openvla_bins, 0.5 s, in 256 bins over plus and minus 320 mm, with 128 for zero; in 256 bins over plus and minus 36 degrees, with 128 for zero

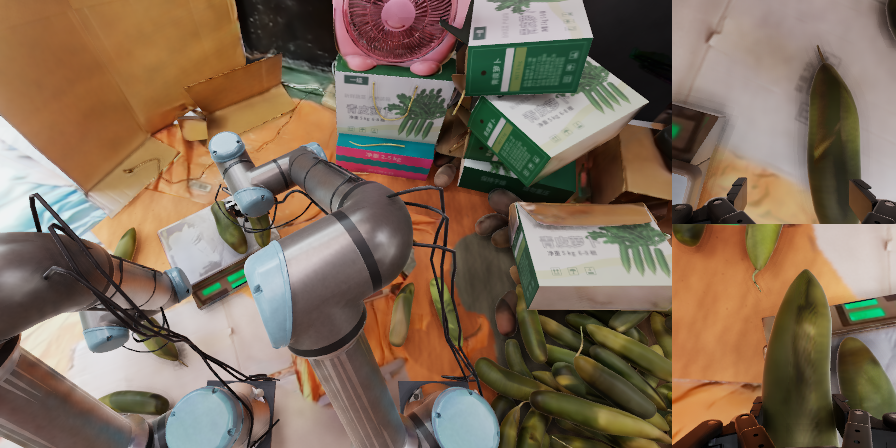R -233 -29 1059, 2 46 89, -92 36 -17, 60. L -531 252 1031, 2 46 89, -69 65 -32, 87. Camera 1126, -2 -45 -89

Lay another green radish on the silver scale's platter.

83 136 125 128 121 114 57 126 131 128 128 127 127 255
